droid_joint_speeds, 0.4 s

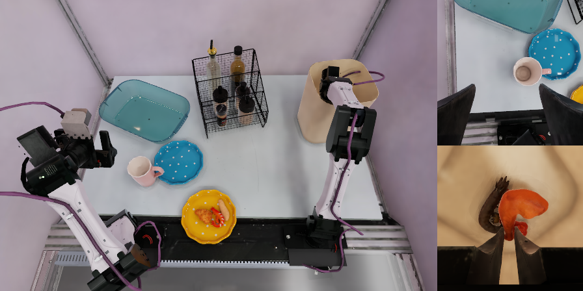R joints -9 127 103 -51 14 27, 448 -401 46, 22 -27 -94, -64 -76 7, 13. L joints 38 47 72 -70 33 28, 186 354 290, 81 -7 -58, -8 -100 1, 86. Camera -198 -23 943, 52 4 -86, 1 -100 -4

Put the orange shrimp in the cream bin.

[0.00, 0.00, 0.00, -0.01, 0.00, 0.01, 1.00, 0.00, 0.00, 0.00, 0.00, 0.00, 0.00, 0.00]
